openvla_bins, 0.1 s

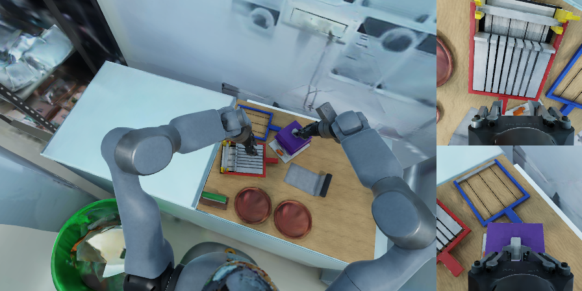R 339 -56 1043, -27 3 96, 82 -53 24, 16. L 164 19 1023, 45 32 83, -8 -91 40, 44. Camera 1068, 0 -42 -91

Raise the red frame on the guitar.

128 128 128 128 128 128 0 131 130 129 127 129 130 112
